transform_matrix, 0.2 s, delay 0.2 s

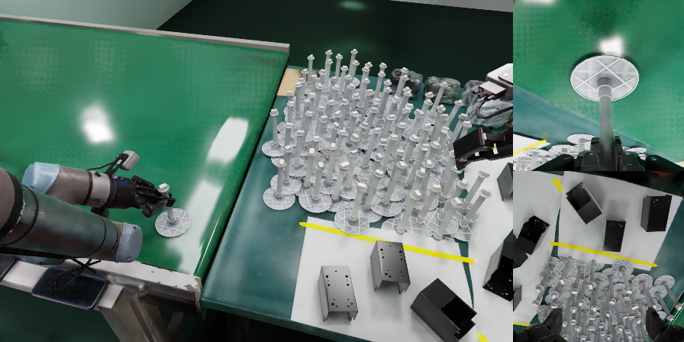R 377 -365 405, 47 2 -88, -2 100 1, 87. L 538 240 100, 45 -63 -63, 82 58 1, 17. Camera -65 -24 792, 72 4 -69, 6 -100 0
right matrix: -0.880 -0.016 0.475 0.377 -0.009 1.000 0.018 -0.365 -0.475 0.012 -0.880 0.405; gripper: 0.087
left matrix: -0.358 0.816 0.454 0.538 0.520 0.578 -0.628 0.240 -0.775 0.011 -0.632 0.100; gripper: 0.017

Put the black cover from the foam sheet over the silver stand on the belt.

left matrix: -0.360 0.816 0.452 0.528 0.521 0.578 -0.628 0.253 -0.774 0.009 -0.633 0.112; gripper: 0.076
